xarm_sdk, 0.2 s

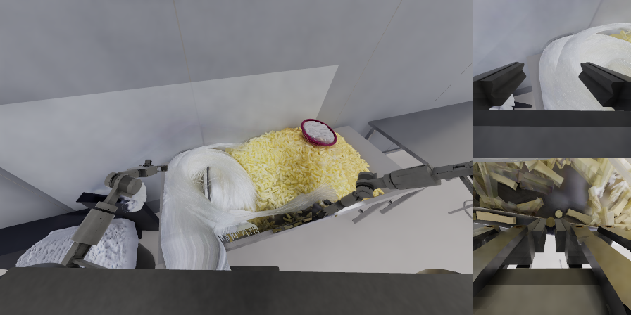R 506 -491 60, 15 7 -99, 44 -90 0, 12. L 698 467 258, 74 -1 -68, 0 -100 1, 74. Base. Camera 109 3 990, 67 1 -74, 1 -100 0
right.set_servo_cartesian([506.4, -490.7, 60.1, 180.0, -9.6, 26.2])
right.set_gripper_position(134)
left.set_servo_cartesian([697.8, 467.1, 257.6, 179.0, -47.5, 0.9])
left.set_gripper_position(850)
base.move(0.0, 0.0, 0.0)

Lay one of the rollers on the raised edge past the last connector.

right.set_servo_cartesian([504.0, -492.6, 58.4, 179.9, -9.6, 25.7])
right.set_gripper_position(0)
left.set_servo_cartesian([697.7, 467.2, 257.6, 179.0, -47.5, 0.9])
